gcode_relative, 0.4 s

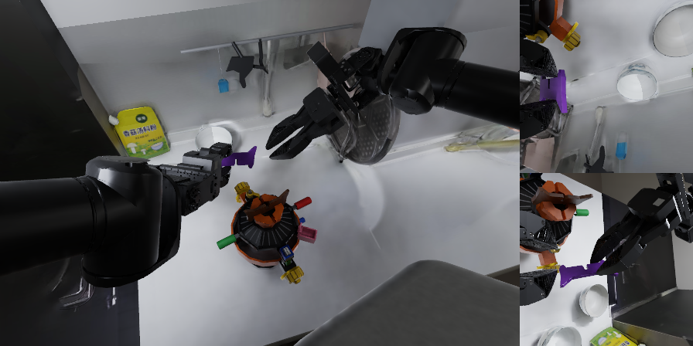R 524 -51 264, -5 79 -61, 100 0 -8, 25. L 533 48 251, 64 -42 -65, 60 -26 76, 29. Camera 143 81 766, 54 -15 -83, -26 -97 0

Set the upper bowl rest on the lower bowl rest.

T1 G91 G1 X-0.1 Y0.0 Z-0.1 A0.0 B0.0 C0.0 S24.0
T2 G91 G1 X-4.3 Y-9.0 Z7.3 A4.8 B-3.4 C-4.9 S0.0
